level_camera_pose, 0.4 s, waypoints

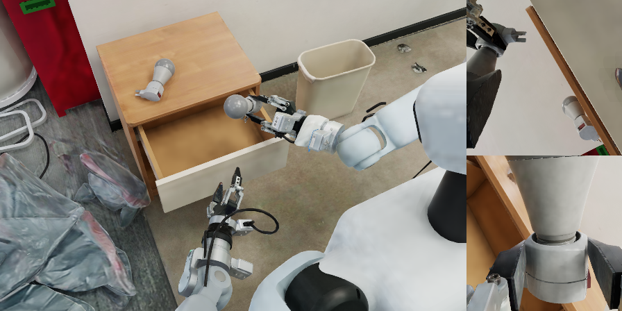R 46 878 760, -82 13 55, 26 -78 57, 44. L -5 957 592, 14 9 99, -51 86 0, 81. Camera 1393, 0 82 57, 100 -1 0
R512719440418513555526422557044 L499739398514509599449586500081

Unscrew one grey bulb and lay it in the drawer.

R512719440418513555526423557000 L497715409537540584432573495080
